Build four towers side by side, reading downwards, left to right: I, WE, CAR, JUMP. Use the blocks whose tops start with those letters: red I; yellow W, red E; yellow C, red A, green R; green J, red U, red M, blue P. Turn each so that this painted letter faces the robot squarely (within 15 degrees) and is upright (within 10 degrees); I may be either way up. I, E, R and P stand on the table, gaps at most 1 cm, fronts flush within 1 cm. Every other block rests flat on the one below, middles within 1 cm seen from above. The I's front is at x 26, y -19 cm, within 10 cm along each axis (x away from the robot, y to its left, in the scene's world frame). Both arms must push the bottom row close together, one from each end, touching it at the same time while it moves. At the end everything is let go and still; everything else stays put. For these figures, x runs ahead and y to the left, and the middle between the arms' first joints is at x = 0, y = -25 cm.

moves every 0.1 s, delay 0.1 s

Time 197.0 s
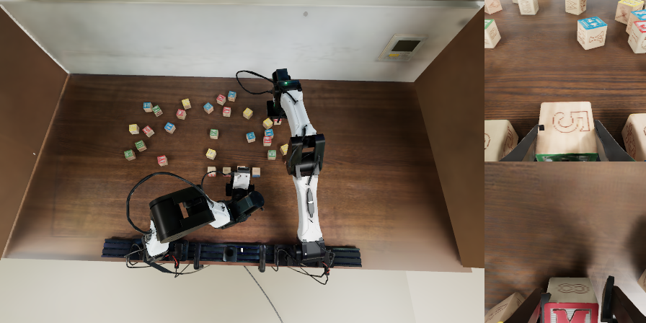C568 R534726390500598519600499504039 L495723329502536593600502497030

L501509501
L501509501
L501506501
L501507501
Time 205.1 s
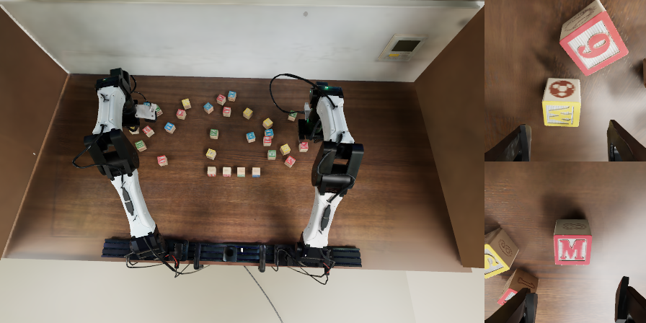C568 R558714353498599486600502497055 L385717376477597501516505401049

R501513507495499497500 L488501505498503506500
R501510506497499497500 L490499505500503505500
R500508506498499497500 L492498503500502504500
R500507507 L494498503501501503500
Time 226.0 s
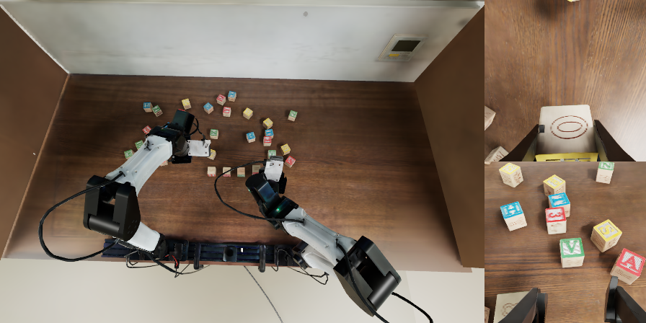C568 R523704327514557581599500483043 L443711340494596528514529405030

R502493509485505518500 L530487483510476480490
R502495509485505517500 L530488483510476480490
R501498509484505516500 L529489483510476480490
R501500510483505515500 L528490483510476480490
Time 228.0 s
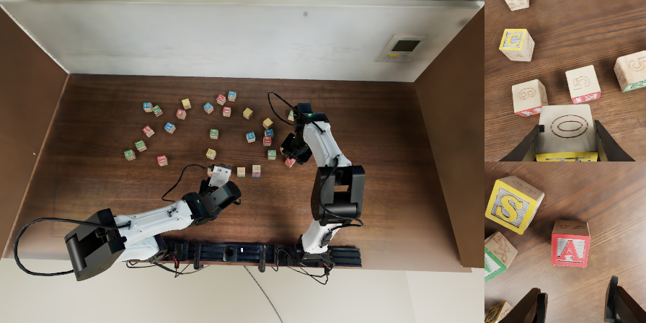C568 R543715337493600496580503441043 L476712316504570572597513481030

R496500505497501505500 L508491501507488490490
R496499505497500505500 L510490501507491491490
R497501505496501505500 L513491500506492492490
R498502505496501504500 L515490501506493492490
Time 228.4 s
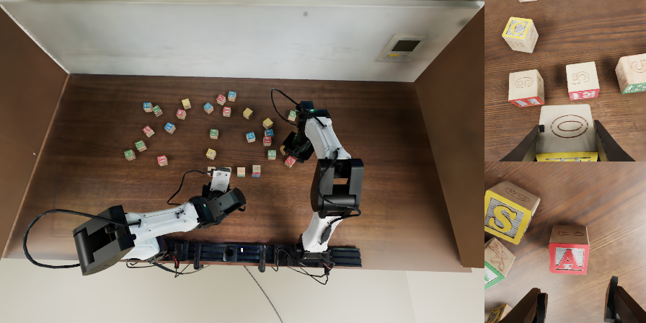C568 R544716338490599491580502439043 L476714315501567574599509490030

R497502505497501504500 L516489501506493491490
R497501504498501504500 L515488502506494492490
R496499503499500504500 L513487503506495493490
R496497503499500503500 L511486504505497494490
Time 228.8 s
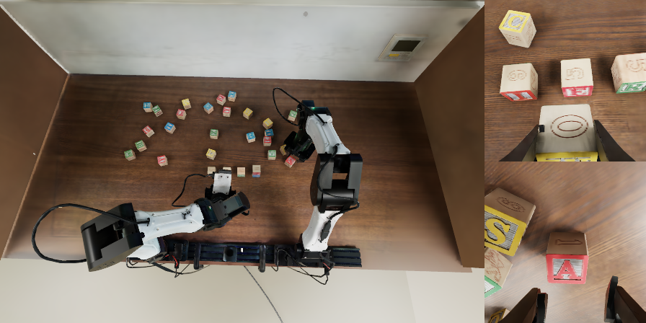C568 R545718338489599488579501438043 L478715315499566575600507495030

R495496503500500503500 L511485503505498494490
R495496503 L511486503504498495490
R495497502 L511486503504498495490
R496497502 L508488503503499496490
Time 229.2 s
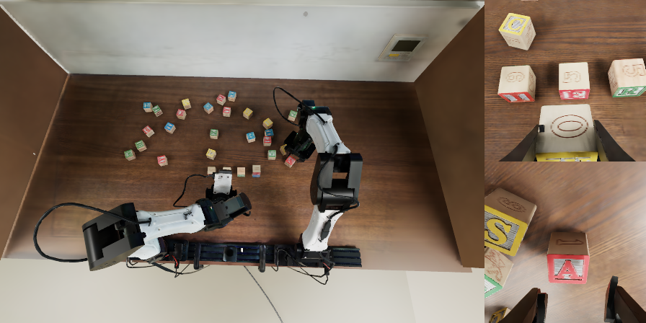C568 R544717339488599488579502438043 L480713315501564577600503497030

R497498501 L503494501
L501497500
L501498500
L501498500
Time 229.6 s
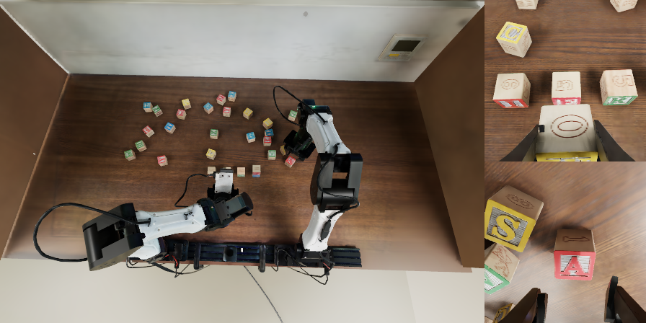C568 R543717339486598488579504438043 L481712315501563577600502497030

L501498500
hold
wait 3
R499508500498500500500 L500500507506500500490
R498516499496500500500 L499501515513500500490
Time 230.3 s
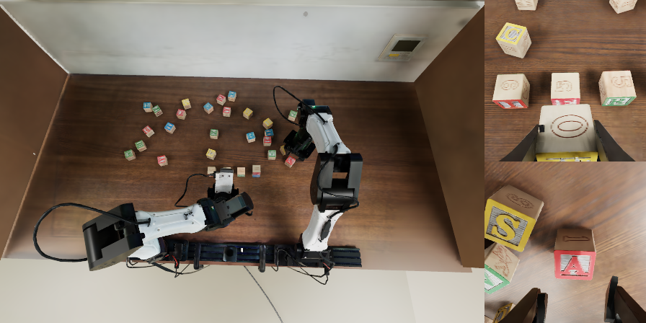C568 R543717339486598488579504438043 L482710316503562579600499498030

R498522499495500500500 L494506519517500503490
R499523499495500500500 L482518518516499511490
R499519500496500500500 L478522518515499515490
R499516502 L476520519515498516490
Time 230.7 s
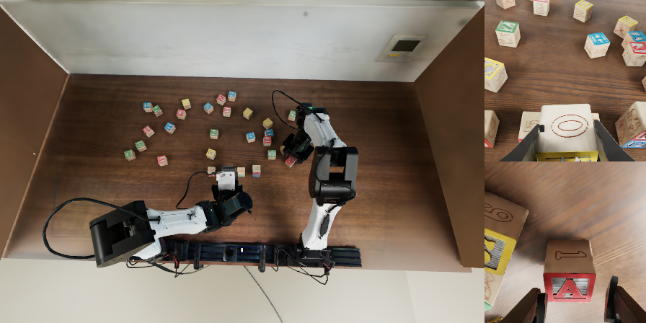C568 R543724337486597480579498438043 L487707323509541591599486496030

R498510503 L476521518513498518490
R499506503500500500500 L477522516512498519490
R499504501 L479522509506499519490
R499504501 L481522502500500519490
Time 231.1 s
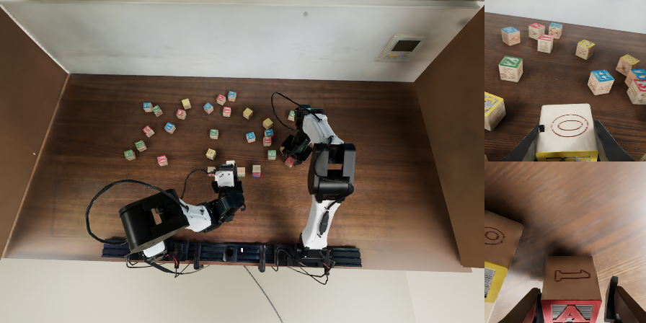C568 R543727338486597479579498438043 L485708330506524597599489497030

R499502501 L485517499498500514490
R498501501 L487514499498500510490
R498501501 L487515499497499508490
L487514499497499507490
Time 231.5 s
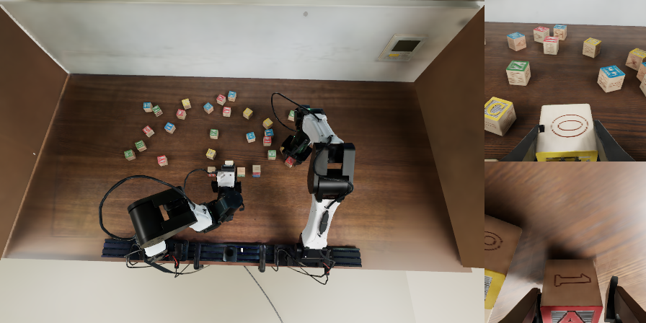C568 R543727338486597479579498438043 L483710330504524597600496497030

L491517499497499506490
L495518499498500504490
L497515499
L498511499
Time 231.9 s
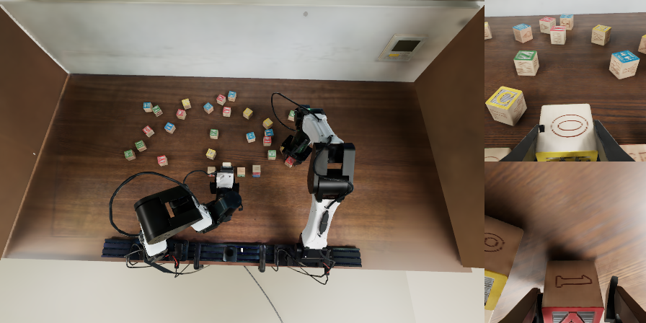C568 R543727338486597479579498438043 L481715330502525597600501497030

L499510500
L499510500
L499509500
L499507500
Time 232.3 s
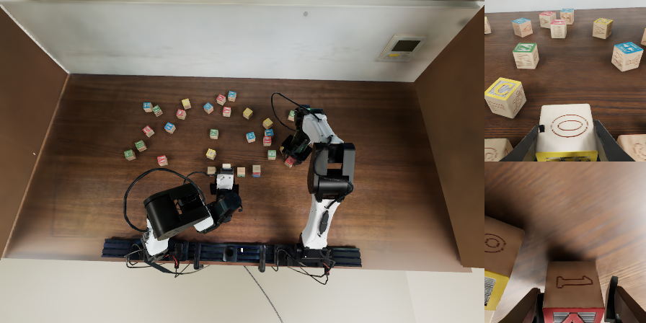C568 R543727338486597479579498438043 L481718330502526597600502497030

L499507500
L499505500
L499504500
L500502500
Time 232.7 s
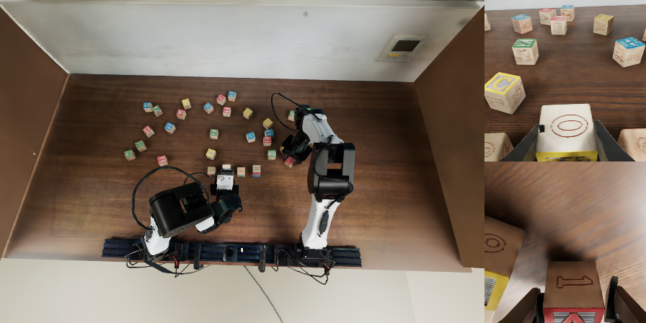C568 R543727339486597479579498438043 L481719330502525597600502497030

L500502500
L500502500
hold
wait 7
R500499500500500500477 L500502500499500500515
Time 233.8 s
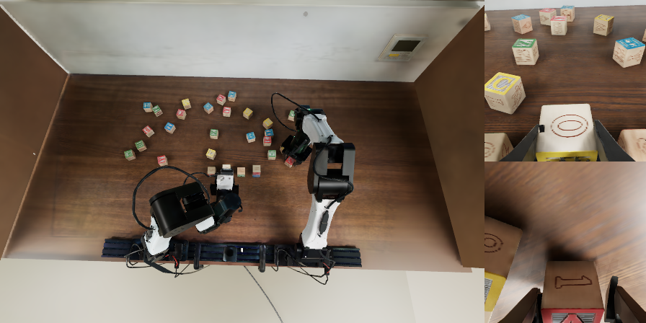C568 R543727338486597479579498438043 L481719330502525597600502497030

R500499500500500500477 L500502500499500500515
R500500500500500500488 L500501500500500500510
R500500500500500500490 L502497500
R500500500500500500490 L502497500
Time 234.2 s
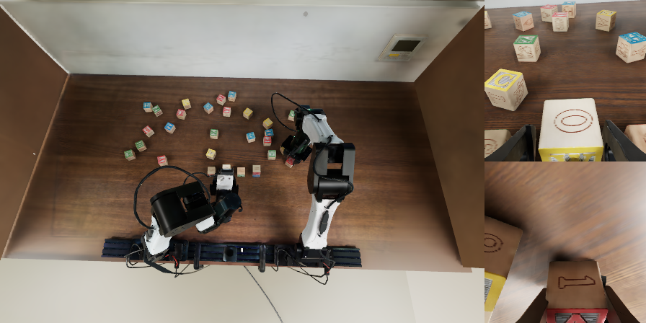C568 R543727338486597479578498438030 L480720330501526596600503498044

R500500500500500500490 L502497500
R500489501502500500490 L502486500
R501479501504500500490 L502475500
R501464503509500500490 L503462500502501495500
R501449503513500500490 L503455501504501492500
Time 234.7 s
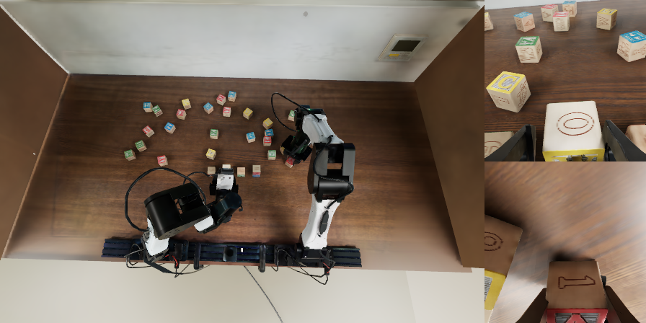C568 R543725338486597480578499438030 L480716330501527596600504497044

R497448495515498498490 L502454497503500494500
R493457485515496497490 L501453494502500497500
R487471477515493495490 L489459501499500496500
R484478478517491493490 L478466510496501495500
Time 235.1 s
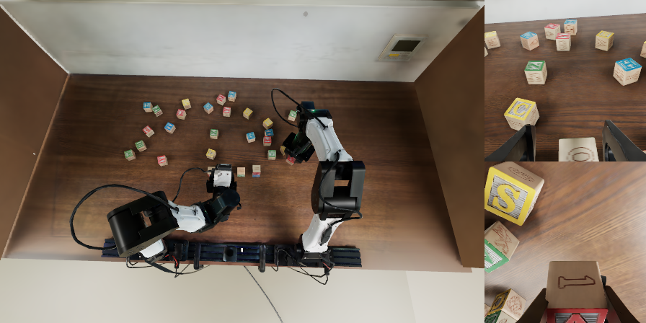C568 R540712334487599495581508442030 L478704328502528596600505497044

R491483485513494493490 L482477511496501494500
R493486488512495493490 L483488516493504496500
R494489490513496492490 L482498521489506499500
R490489486514495492490 L478497528487506499500
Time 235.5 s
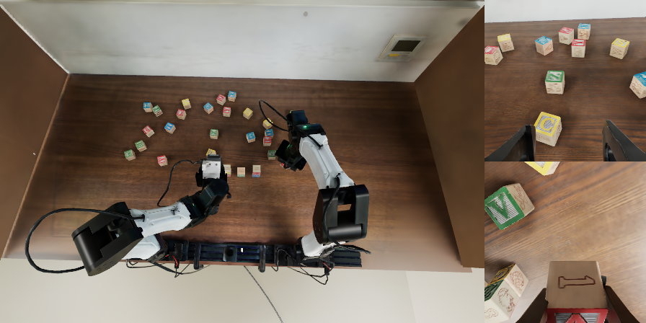C568 R534709328491599507586511450030 L468702334499538593600503499044

R495489492511497493490 L493490521492507497500
R496490493511497493490 L500486524493509496500
R494493493513497493490 L496488529491509498500
R489491488515495492490 L488489536489508499500
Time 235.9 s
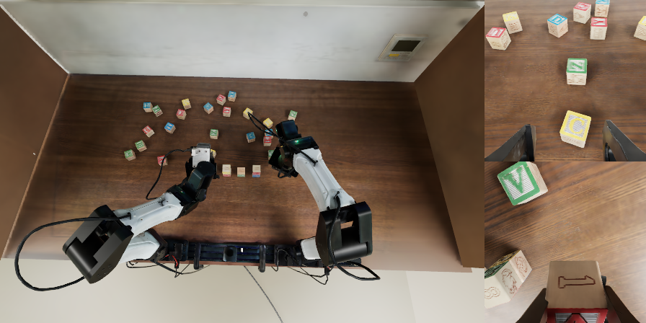C568 R529708324495598517590512457030 L460704342500551586600504498044

R495490494512498494490 L497489526494509499500
R496491495512499493490 L498494526493510499500
R493494495513498493490 L494498529490510501500
R488494491515496492490 L488497537488509501500
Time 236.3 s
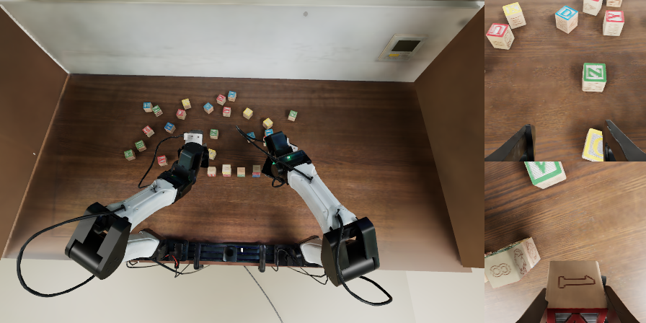C568 R523708320497596528593513465030 L454705350502562578600503495044

R495492496512499494490 L496492528494508500500
R496492497512500493490 L497493529494509500506
R493493498514499493490 L492497531491509501506
R488494495516497493490 L485498539489508502500
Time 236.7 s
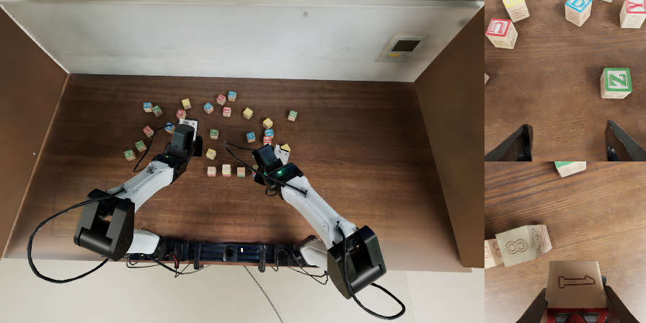C568 R518708317500593537595512472030 L449707359504572569600503491049

R496493498513499494490 L493494529494507501500
R496493499514500494490 L494493531495508500500
R492493500516499494490 L491496533492508501500
R487494497517498493490 L484499541490507501500
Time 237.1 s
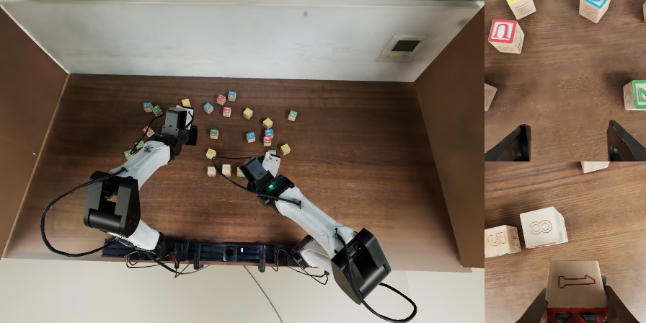C568 R512709314500588547597510480030 L444709368505581558599503487049

R496493501513500494490 L491496530495507501500
R496494503514501494490 L492496531495508501500
R492495503516500494490 L490498533492508501500
R487497500517498493490 L484501542490507502500
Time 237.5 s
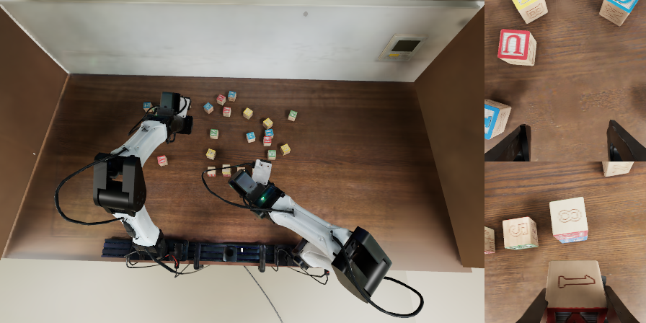C568 R506709313500582557599509487030 L439712377505588547599503483049

R495498502513500493490 L488500530495506501500
R496499505513500493490 L491499528495507501500
R494499506514500494490 L493498525493507501500
R492500504514499493490 L491499530494506501500
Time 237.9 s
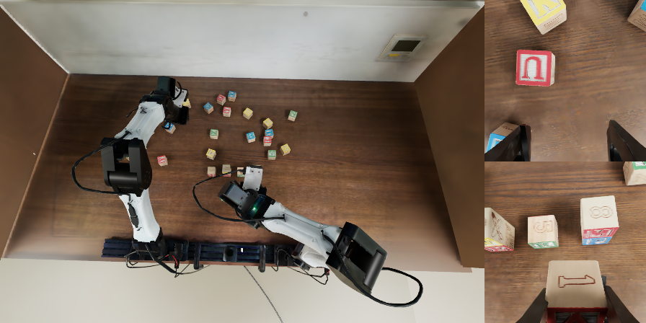C568 R500710312500575566599507492030 L435714386505594535598502480049

R495500504512500493490 L491501525495505501500
R499497506511501495490 L494500518497505501500
R499497507510501495490 L497499515499505501500
R499498507509501495490 L498498512499504500500
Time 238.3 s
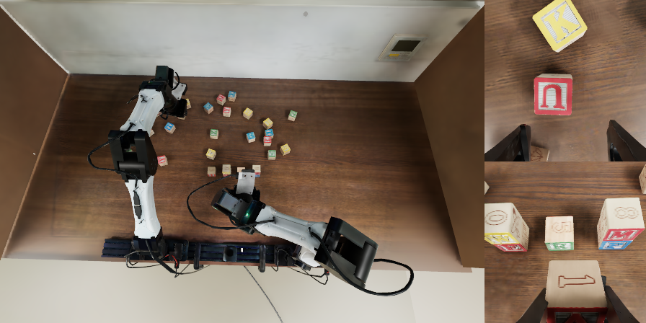C568 R497711312500570572600504496030 L432716391504596527597502477049

R498499506508500495490 L498499511498504500500
R498499506508500495490 L497501510498503500500
R498499506508500495490 L498501510498503500500
R498499506508500494490 L498501510498503500500
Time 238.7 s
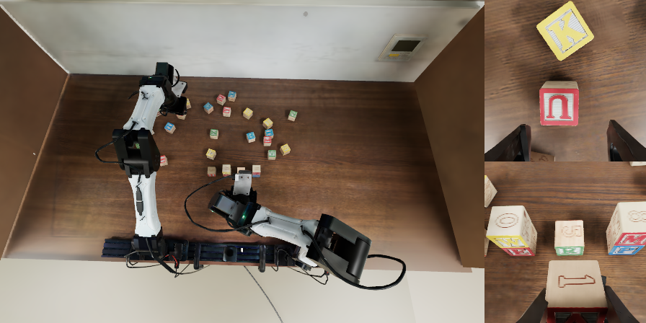C568 R494713313500567575600504497030 L431718393504597523597502476049

R500498506507500494490 L498500510499503500500
R502496505506500495490 L499499508501503500500
R503495505505500496490 L499498505501503500500
R503495505505501496490 L500496504501503500500
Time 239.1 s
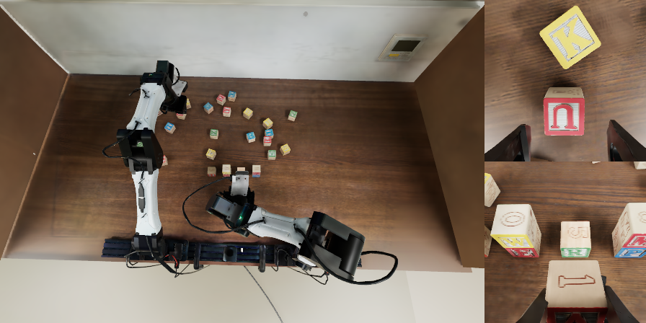C568 R493713313500565576600502498030 L431719394504598521597502475049

R504495504505501496490 L500496504
R504495504505501496490 L500498503
R504495504504501497490
R503496504504501497490
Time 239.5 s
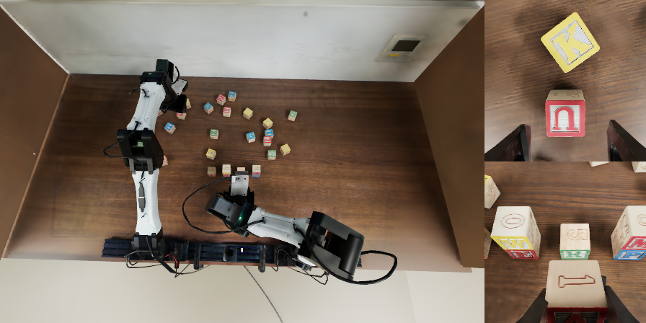C568 R494713313502564577600501497030 L431718395504598522596502474049

R502497503502500498490
R501498502
hold
hold
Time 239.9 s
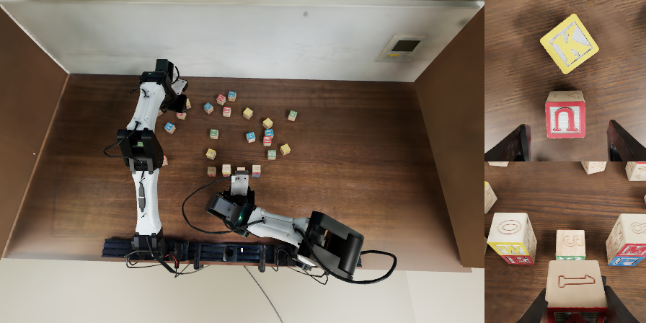C568 R494712314503562578600498498030 L431718395504598522596502473049

hold
R500499508506500501490 L500506501
R500499516513500501490 L499512501499499500500
R505502519516501498490 L500520501497499500500
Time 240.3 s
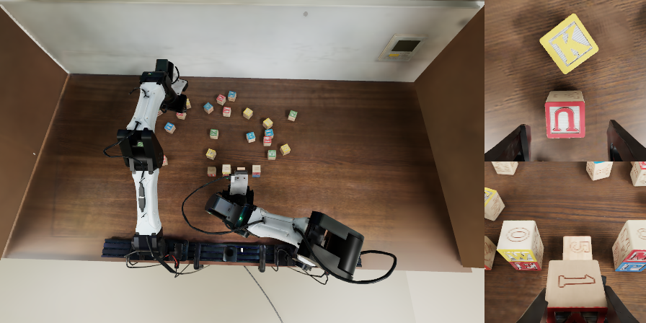C568 R491711316498556583600506499030 L431718395504598522596502473049

R512505520516502493490 L500525501497500500500
R513503522517502492490 L500522501498500500500
R513503522517502491490 L500516502499499500500
R514505520515501489490 L500511501
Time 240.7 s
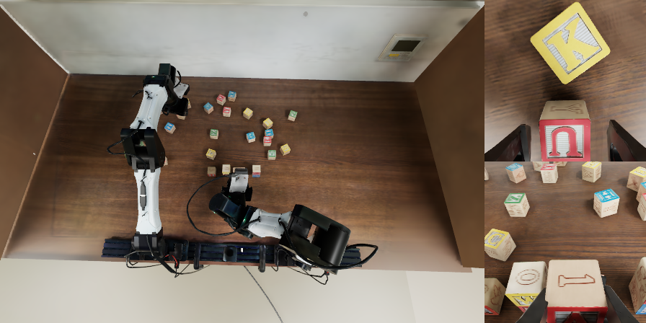C568 R491710324498535594599511498030 L431725395504598519596501473049

R513507519514501488490 L500511500
R511507512508501488490 L500507501
R509509505501500487490 L500503501
R506505501499499492490 L500503500
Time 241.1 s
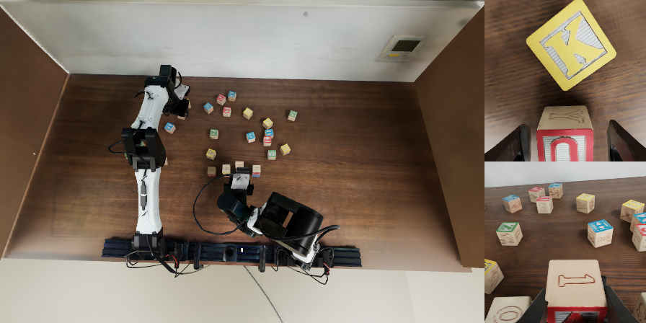C568 R494711328501524597600504498030 L431727395504598518596501473049

R504502502499500496490 L500503500
R503502502 L500503500
R502501502 L500504498
R501508501 L500504498
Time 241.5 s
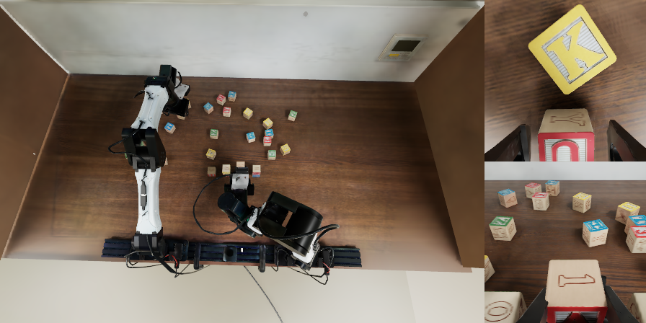C568 R494712329502524597600500497030 L431727396504598519596501473049

R500513501499500499490 L500502497
R500516500
R500515500
R500512500
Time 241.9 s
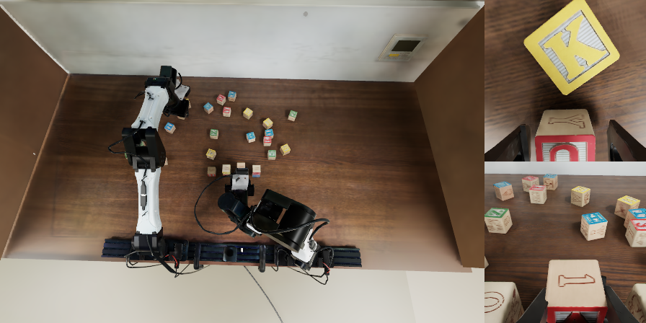C568 R495715329503524597600499497030 L431728395504598518596501473049

R500512500
R500511500
R500509500 L500498500
R500508500 L500498500
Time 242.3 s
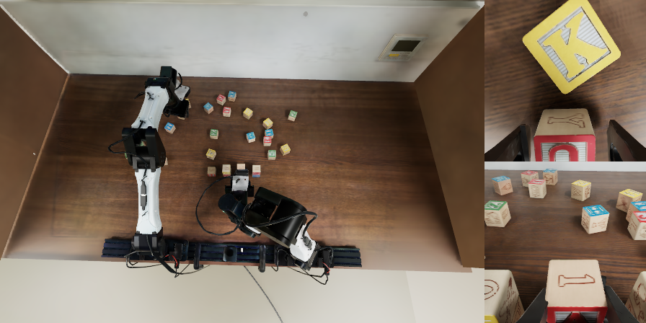C568 R495719329503525597600499497030 L431728395504598517596501473049

R499508501 L500497501
R500507501 L500497502
R499505501 L500496502
R498502501 L500497502
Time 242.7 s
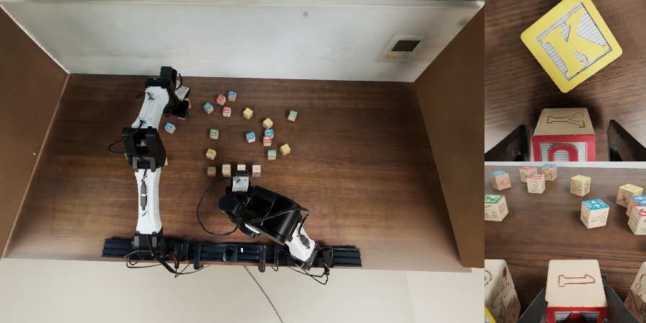C568 R495720329503525597600498497030 L431729395504598517596500473049

R498502500 L500496502
R498502500 L500497501
R498502500 L500497502
R498502500 L500497501
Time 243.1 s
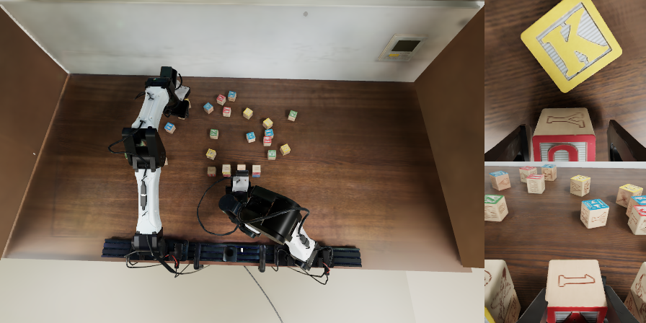C568 R495720329503525597600499497030 L431729395504598517596500473049

R498502500 L500497502
R498501500 L500497501
R498501500 L500497502
R499501500 L500497501
R498501500 L500497501
R498501500 L500497501
L500497501
L500497501
L500497501
R499501500500499500515 L500497501500501500471
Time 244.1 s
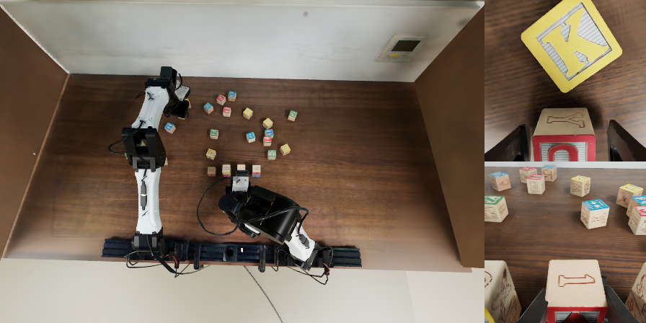C568 R495720329503524597600499497030 L431729395504598517596500473049

R499501500500499500514 L500497501500501500471
R499500500500499500510 L500498501500501500486
R499496501 L500503498499501500491
R499496501 L500503498499501500491
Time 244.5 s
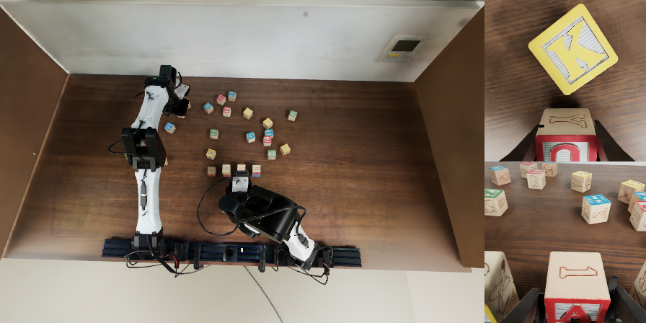C568 R495722329503526597600498498043 L431727396504598519596501474030

R500496501 L500504498499501500491
R500485501 L500493498500500500490
R500475500 L500483498501500500490
R500463501502500503500 L500467500504500500490
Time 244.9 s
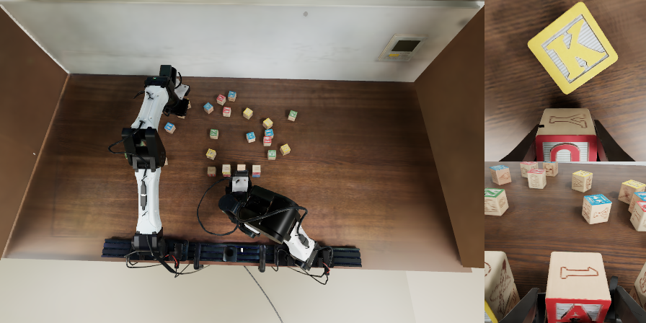C568 R495720328503527596600496498043 L431727395504598517596500473030

R499457501504500507500 L500451504509500500490
R501456497503500505500 L501450503510505500490
R502456494 L503459496507509500490
R501465495502500503500 L503481493503509500490
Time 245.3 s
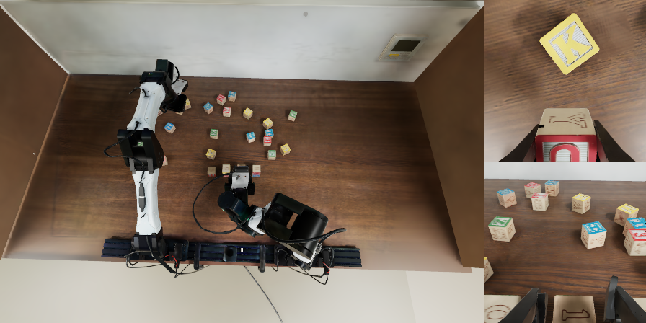C568 R495707328502526597600498498043 L431713395505597524596503471030

R513473495499501505500 L505500488499514500490
R526482493494500504500 L507507484498519500490
R524483493495500507500 L507503486499518499490
R530490496493500509500 L506496489501518499490
